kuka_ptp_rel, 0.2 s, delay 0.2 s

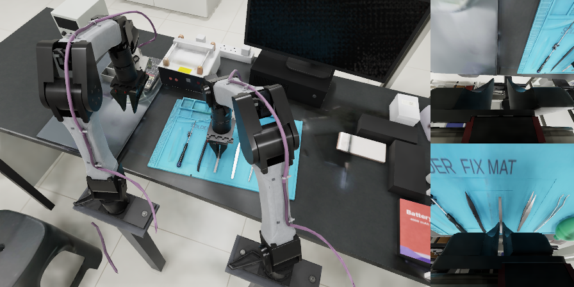R joints 41 121 87 -57 1 34, 261 20 25, 1 -2 -100, 13 -99 2, 6. L joints 17 100 81 -73 0 10, 262 316 122, -3 -1 -100, 12 -99 1, 32. Camera -199 -146 783, 53 21 -82, 36 -93 0

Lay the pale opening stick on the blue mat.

R: PTP_REL {A1 0.19, A2 -0.22, A3 -0.05, A4 0.04, A5 0.26, A6 0.15}
R: GRIP(16.8)
L: GRIP(32.4)
